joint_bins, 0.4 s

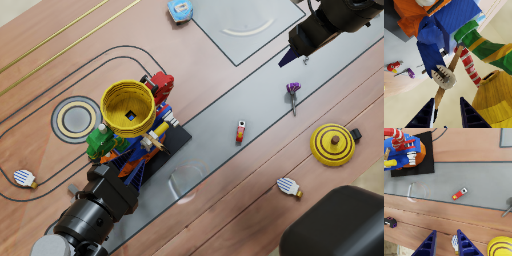R joints -92 -94 55 -91 -125 87 -62, 397 -257 274, 25 43 -87, 6 -90 -43, 24. L joints -76 80 -84 -102 1 -24 -131, 460 72 146, 38 -83 -40, 81 9 58, 30. Camera 142 183 1201, 26 -21 -94, -63 -78 0

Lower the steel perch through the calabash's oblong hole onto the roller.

128 128 128 128 128 128 128 55 131 136 130 122 128 129 133 71
